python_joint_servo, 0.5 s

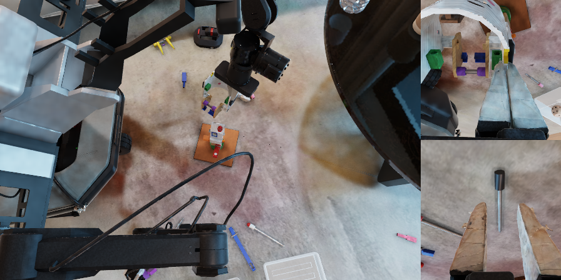R joints 2 135 -24 -72 -4 128, 151 -323 72, -2 -2 -100, -80 60 0, 27. L joints -45 113 -109 46 27 -86, 356 66 296, -10 -9 -99, 81 -58 -3, 4. Camera 298 -308 987, 0 33 -94, 100 0 0
right.servo_j([0.043, 2.350, -0.425, -1.260, -0.063, 2.235])
right.gripper.move(0.027)
left.servo_j([-0.785, 1.976, -1.907, 0.807, 0.476, -1.503])
left.gripper.move(0.004)

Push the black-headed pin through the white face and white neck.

right.servo_j([0.042, 2.400, -0.493, -1.239, -0.068, 2.226])
left.servo_j([-0.904, 1.999, -2.024, 0.838, 0.520, -1.927])
left.gripper.move(0.000)
